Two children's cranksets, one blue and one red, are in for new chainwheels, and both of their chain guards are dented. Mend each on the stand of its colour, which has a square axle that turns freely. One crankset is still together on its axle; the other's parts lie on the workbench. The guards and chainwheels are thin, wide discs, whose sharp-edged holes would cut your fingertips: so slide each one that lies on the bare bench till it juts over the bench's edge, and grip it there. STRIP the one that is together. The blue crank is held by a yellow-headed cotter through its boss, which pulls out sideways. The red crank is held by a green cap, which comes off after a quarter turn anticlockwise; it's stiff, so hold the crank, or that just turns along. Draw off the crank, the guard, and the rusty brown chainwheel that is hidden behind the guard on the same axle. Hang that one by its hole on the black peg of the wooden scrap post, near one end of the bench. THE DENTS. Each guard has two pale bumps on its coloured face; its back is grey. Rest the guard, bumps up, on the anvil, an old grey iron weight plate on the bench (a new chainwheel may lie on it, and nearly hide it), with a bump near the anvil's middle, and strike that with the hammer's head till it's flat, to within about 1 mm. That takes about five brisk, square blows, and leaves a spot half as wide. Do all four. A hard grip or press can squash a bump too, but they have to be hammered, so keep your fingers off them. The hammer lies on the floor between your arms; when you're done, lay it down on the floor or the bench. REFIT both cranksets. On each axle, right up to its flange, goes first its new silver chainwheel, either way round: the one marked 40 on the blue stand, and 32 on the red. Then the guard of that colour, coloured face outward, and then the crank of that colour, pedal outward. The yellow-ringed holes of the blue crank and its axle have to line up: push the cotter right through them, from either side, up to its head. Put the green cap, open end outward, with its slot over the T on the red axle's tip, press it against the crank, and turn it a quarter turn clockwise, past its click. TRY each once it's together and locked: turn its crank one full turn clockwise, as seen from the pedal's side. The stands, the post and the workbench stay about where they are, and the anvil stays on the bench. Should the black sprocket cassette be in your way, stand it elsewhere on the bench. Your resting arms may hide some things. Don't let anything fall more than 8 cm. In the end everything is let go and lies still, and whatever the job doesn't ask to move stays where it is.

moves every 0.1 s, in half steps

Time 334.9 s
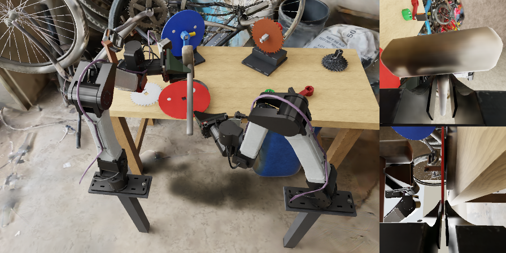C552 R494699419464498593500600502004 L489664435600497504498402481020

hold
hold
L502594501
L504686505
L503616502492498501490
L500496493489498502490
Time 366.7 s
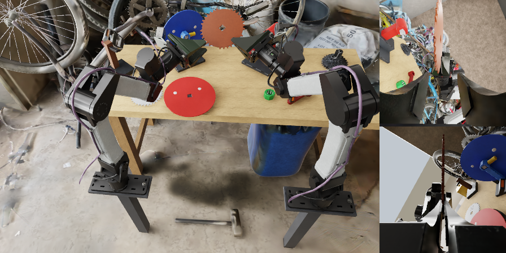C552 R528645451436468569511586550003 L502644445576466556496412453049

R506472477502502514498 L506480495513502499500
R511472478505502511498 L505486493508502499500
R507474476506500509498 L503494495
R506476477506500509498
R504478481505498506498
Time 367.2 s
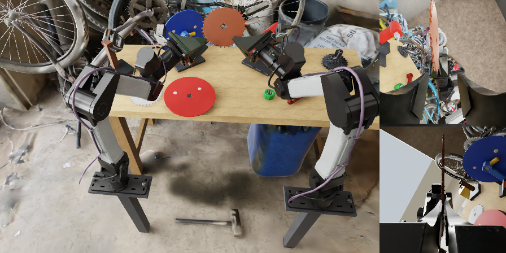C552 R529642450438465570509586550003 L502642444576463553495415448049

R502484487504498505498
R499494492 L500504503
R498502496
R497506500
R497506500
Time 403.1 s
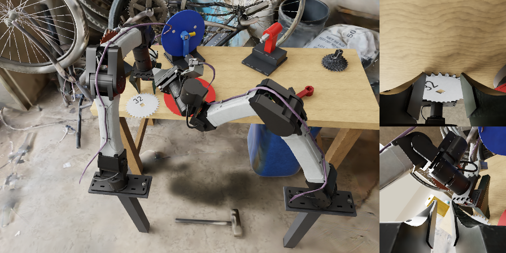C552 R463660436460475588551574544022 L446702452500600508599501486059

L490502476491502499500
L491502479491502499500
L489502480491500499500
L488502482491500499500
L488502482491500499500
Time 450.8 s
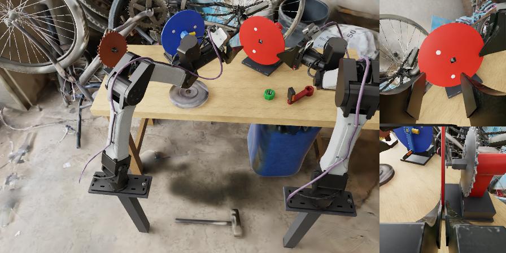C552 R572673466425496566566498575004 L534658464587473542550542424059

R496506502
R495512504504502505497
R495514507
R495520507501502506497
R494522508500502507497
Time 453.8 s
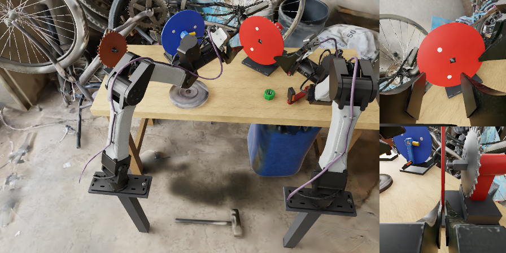C552 R571677466429479567569498572004 L534658464587473542550542424059

hold
hold
hold
hold
hold
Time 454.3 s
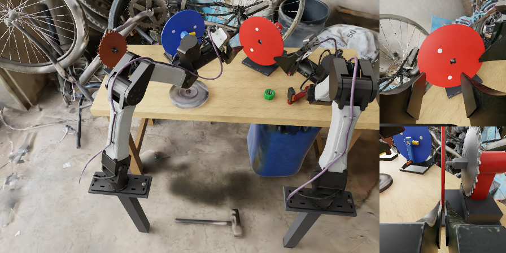C552 R571677466429480567569499573004 L534658464587473542550542424059

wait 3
R500498500
R500498503503502500497
R505498506503504500497
R507498510503508500497
R512500514502510501497
R516500516502514501497
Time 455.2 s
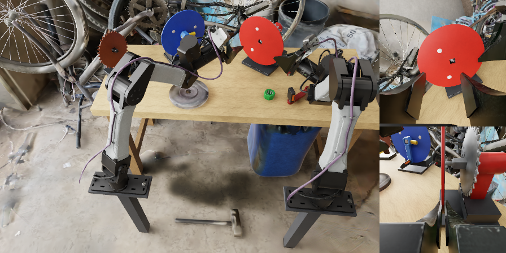C552 R571677467430479568570497571004 L534658464587473542550542424059

R516500519502516501497
R518500520500516503497
R514500515500512503497
R514500512500510503497
R510500510502508501497
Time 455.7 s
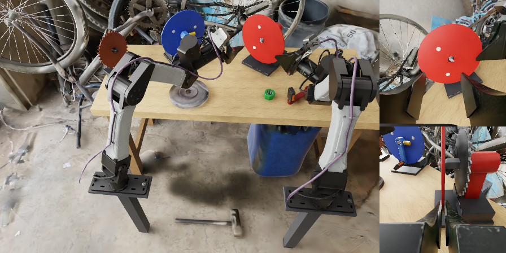C552 R573677468434479572574497567004 L534658464587474542550542424059

R508500506502506501497
R508500506
R507500505
R507500505
R505502503
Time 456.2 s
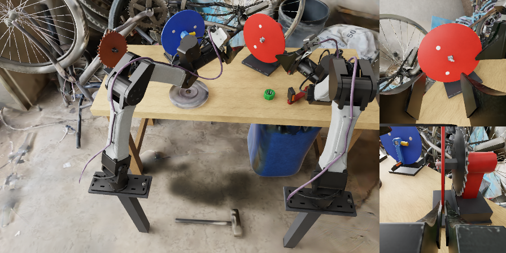C552 R573677469435479573575497566004 L534658464587474542550542424059

hold
hold
hold
R508500506502498501497
R513500509
R517500514500494503497
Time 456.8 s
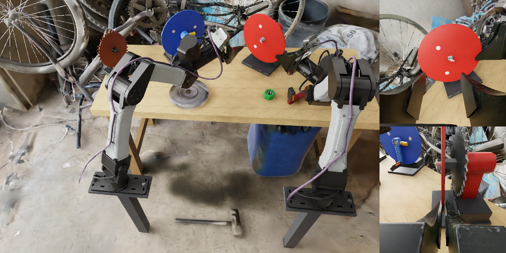C552 R573678469435477572575496566004 L534658464587474542550542424059

R519498518499490502497
R522498521496488502497
R524498525495490504497
R528498527494494505497
R531498529495496507497
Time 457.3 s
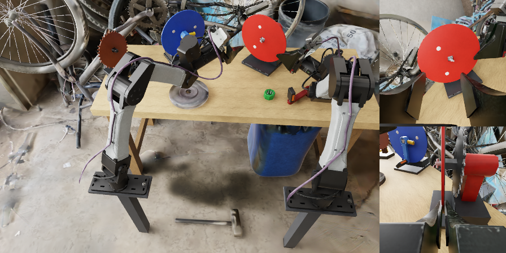C552 R575678471427477564567493574004 L534658464587474542550542424059

R528498527494500508497
R526498526491504509497
R525498523491510509497
R524498522491510509497
R525498523491510509497
R524498522491510509497
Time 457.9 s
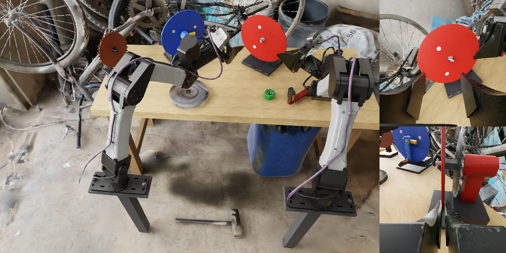C552 R575678471425477562565492576004 L534658464587474542550542424059

R524498522491510509497
R524498522491512509497
R524498522491512509497
R514496512491510509497
R505496503491510509497
R499494494491510509497
R493494485491510509497
R505494493490510507497
R515494503491508506497
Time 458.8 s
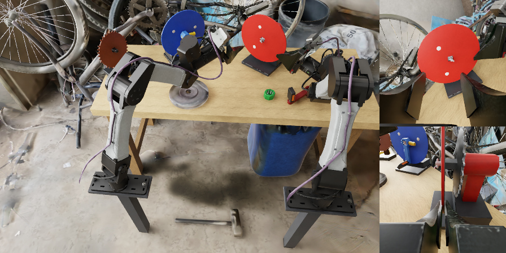C552 R574678471427476564567495574004 L534658464587474542550542424059

R517490507490504500497
R520488509488504499497
R525484513486504495497
R528482515484504491497
R532480518483506490497
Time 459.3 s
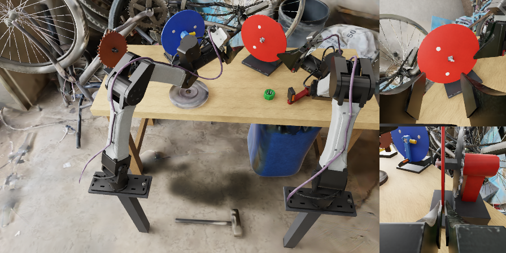C552 R575677471425480563565494576004 L534658464587474542550542424059

R534482521481508492497
R532484520483510496497
R531486519488514499497
R528488520492516501497
R528490520492516501497
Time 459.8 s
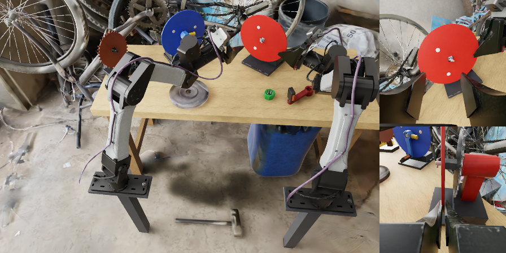C552 R576676471423485561563493578004 L534658464587474542550542424059

R528490520492516504497
R528490520492516504497
R528490520492516504497
R528490520492516504497
R519488511492516504497
R512488504492516504497
R507488497492516504497
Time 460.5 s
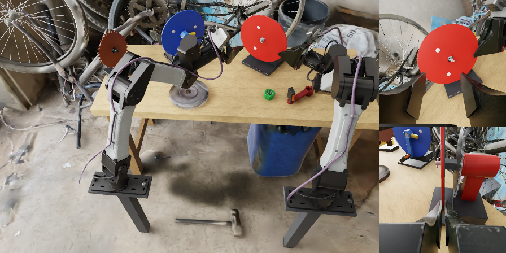C552 R576676471423486562563494577004 L534658464587474542550542424059

R500490490492516504497
R495490487492514504497
R491490481493512503497
R494490484496508502497
R498490486496506502497
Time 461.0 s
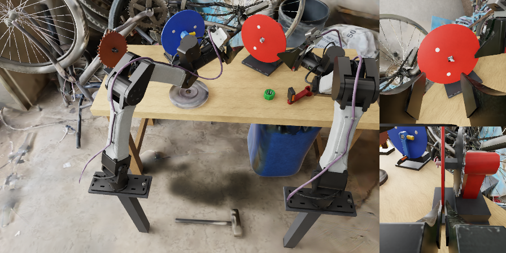C552 R575676470427486567568497574004 L534658464587474542550542424059

R501490488
R501490488
R501490488
R499490487
R498490489
R499490492
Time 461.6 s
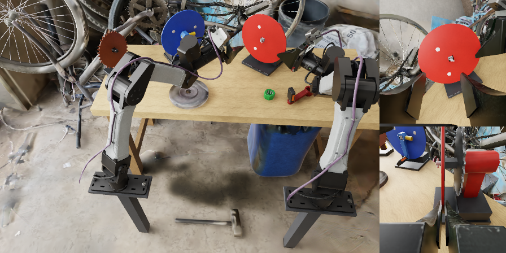C552 R574676469429487569569500572004 L534658464587474542550542424059

R497492493
R496492495
R496492495504496498497
R496492495504496498497
R498492496504496498497
R496492495504496498497
R498494496504496498497
R498494496
R498494496
R498494496
R497494498
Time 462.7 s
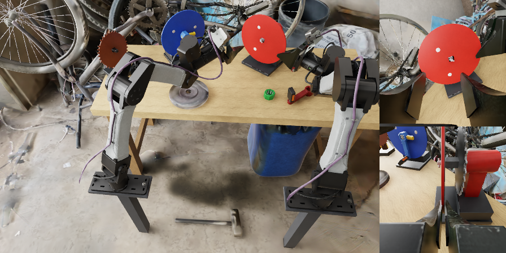C552 R574676469428487568568500573004 L534658464587474542550542424059

R498492499
R502492501
R502492501
R502492501
R503494502
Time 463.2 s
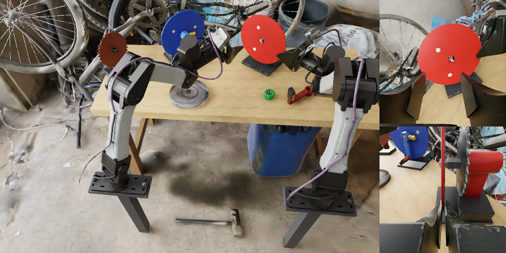C552 R574676468427487567568499574004 L534658464587474542550542424059

R503496502
R503498502
R500498503
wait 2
R507498507
R512500511
R516498516
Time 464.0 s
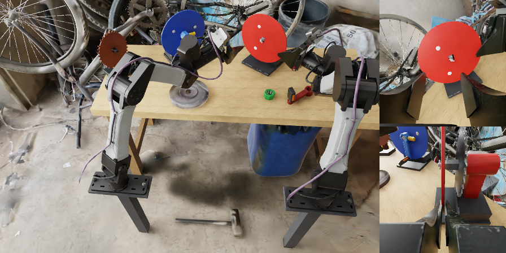C552 R574675469427487567568498573004 L534658464587474542550542424059

R518502520
R522502525
R525502530
R530504534502506501497
R534504539502508501497
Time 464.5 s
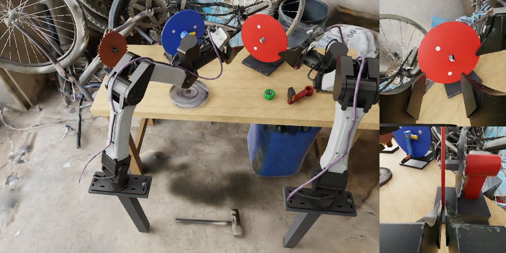C552 R575675469424488564564497577004 L534658464587474542550542424059

R532506538500512503497
R531506536499514504497
R530506534501516506497
R530506534501516506497
R530506534501516506497
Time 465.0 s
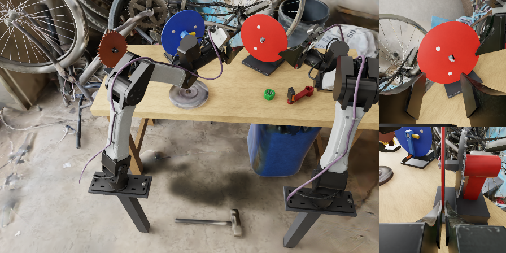C552 R575675469422489562563497578004 L534658464587474542550542424059

R530506534501516506497
R529506532501518506497
R528504530498518506497
R529504528498520506497
R529504528498520506497
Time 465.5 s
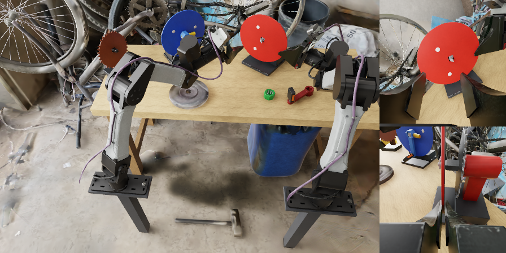C552 R575675470421488560561496579004 L534658464587474542550542424059

R529502528498520506497
R529502528498520506497
R529502528498520506497
R529502528498520506497
R529502525498520506497
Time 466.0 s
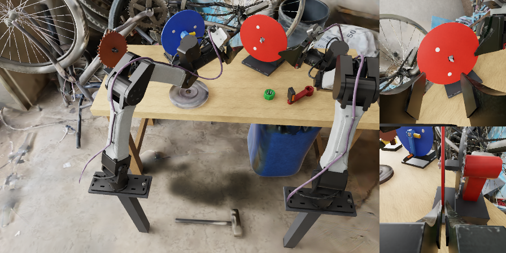C552 R575675470421488560561496579004 L534658464587474542550542424059

R529502525498520506497
R529502525498520506497
R525500523495520504497
R522496521493520500497
R519494518488520496497
R518492515486520492497
R516490512484520491497
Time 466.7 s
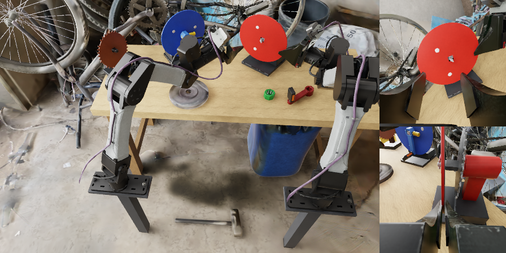C552 R575674470421492561561496579004 L534658464587474542550542424059

R516490509483520490497
R513490506483520490497
R511488505484518488497
R504492501489518492497
R501496496492516494497
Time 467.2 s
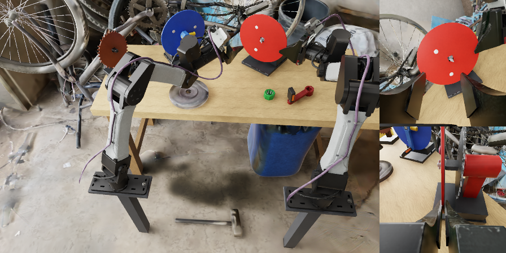C552 R575673470422500563563499578004 L534658464587474542550542424059

R494500491497516498497
R488502486500514500497
R488502486502514501497
R491502489502510501497
R493502490500506500497
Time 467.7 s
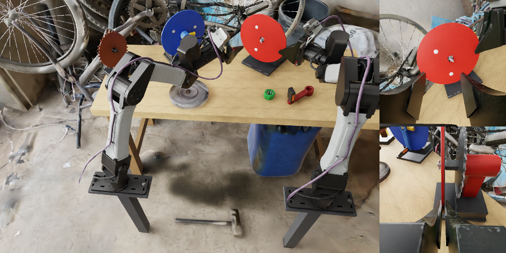C552 R575673469425500566566498575004 L534658464587474542550542424059

R493502490497506500497
R493502490497506500497
R493502490497506500497
R493502490
R496502492
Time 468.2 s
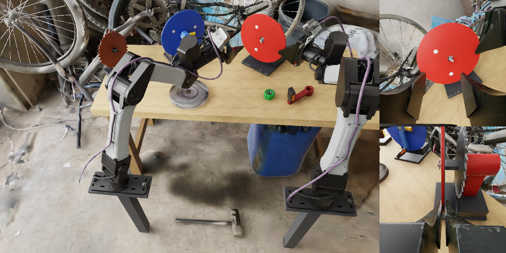C552 R574673469427501568568498573004 L534658464587474542550542424059

R495502494
R496502495
R496502495
R496502495
R496502495
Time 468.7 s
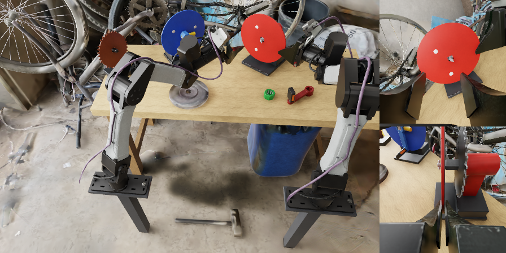C552 R574673469427501569569498573004 L534658464587474542550542424059

R496502495
R496502495
R498502496
R498502496
R498502496
R498502496
R498502496
R497502498
R497502498
R497502498
R497502498
R497502498
R493504495500498503497
R493506493
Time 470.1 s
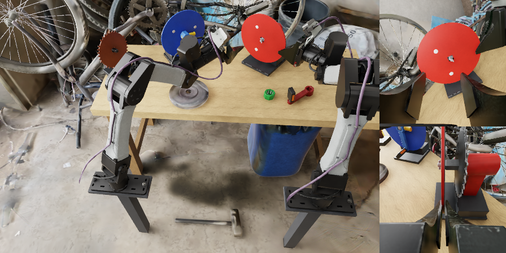C552 R574673468427501569569498573004 L534658464587474542550542424059

R492510494505498506497
R492506497510498510497
R492504501514498512497
R492506504514498515497
R493514507516496516497
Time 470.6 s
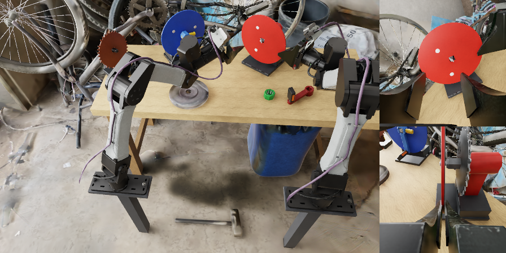C552 R574674467428495569569498572004 L534658464587474542550542424059

R491514506516496516497
R491516506514496518497
R492518504513498516497
R492518504514498518497
R493520503512498518497
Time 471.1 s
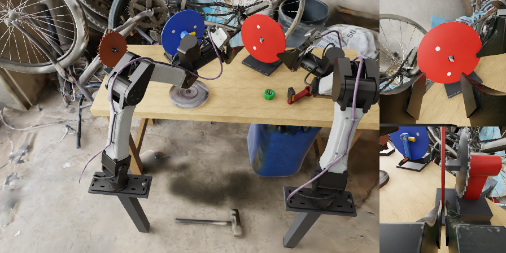C552 R573675468428484567568496573004 L534658464587474542550542424059

R493516503510498514497
R493512500506500512497
R494508501503500510497
R494510501501500508497
R493510503503500507497
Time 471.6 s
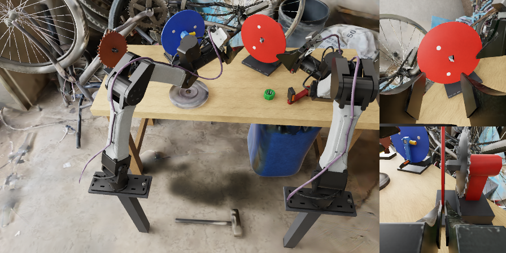C552 R573676468428480567568497573004 L534658464587474542550542424059

R493510503503500507497
R494508501
R498506503
R497504500
R497504500
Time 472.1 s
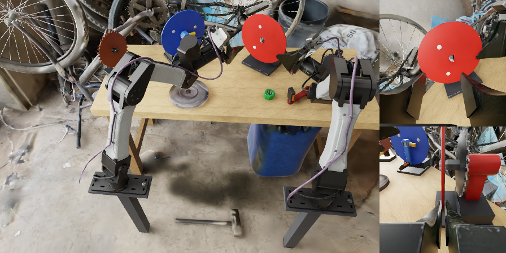C552 R574677468429477567569498572004 L534658464587474542550542424059

R497504500
R497504500
R497504500
R497504500
R497504500
R497504500
hold
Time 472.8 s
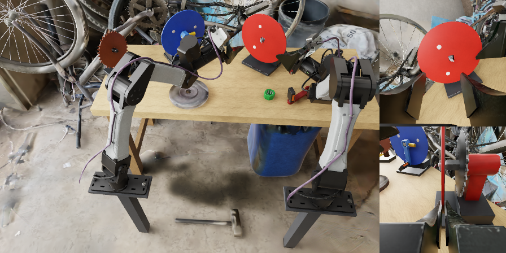C552 R574677469429477567569498572004 L534658464587474542550542424059

hold
hold
hold
R499504502
R496506502
R497506500
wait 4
R503500502501502498497
R505498506501504498497
R509498509501506498497
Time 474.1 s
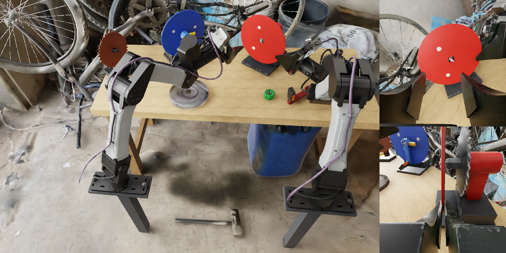C552 R573678469429477567569498572004 L534658464587474542550542424059

R512498511500508500497
R512500511500510500497
R514500512502510501497
R510500510500508500497
R509500509500506500497
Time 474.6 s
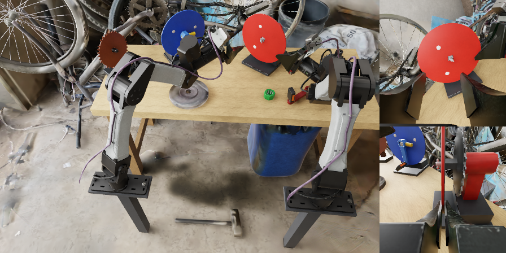C552 R574678470431477569571498570004 L534658464587474542550542424059

R509500509500506500497
R510500507500506500497
R510500507500506500497
R510500507500506500497
R510500507
R508500506
R508500506
R508500506
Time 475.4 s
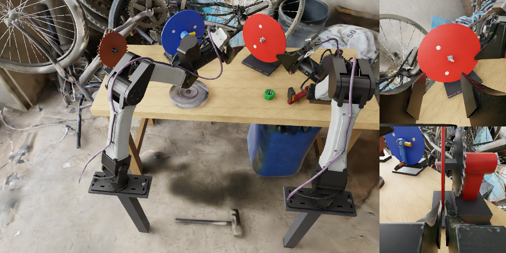C552 R574678470431477569571497570004 L534658464587474542550542424059

R507500505
R505500503
R504500505
R504500505
R504500505
R504500505
R504500505
R504500505
R505498503
R509498501
R509496501
R510496500
R510496500
R509496501
R509496501
R509496501
R509496501
R509496501
R507496500
R507496500
R508496499
R508496499
R506494492
